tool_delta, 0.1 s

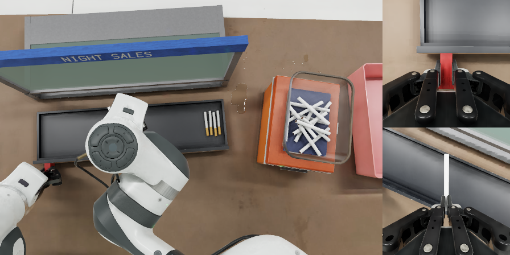R -163 743 95, -18 97 18, 88 8 47, 7. L -383 833 2, -3 94 34, 100 0 8, 18. Camera 877, 2 99 15, 100 -2 0

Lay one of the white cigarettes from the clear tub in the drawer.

R513467529497505519493 L500500500500500500482
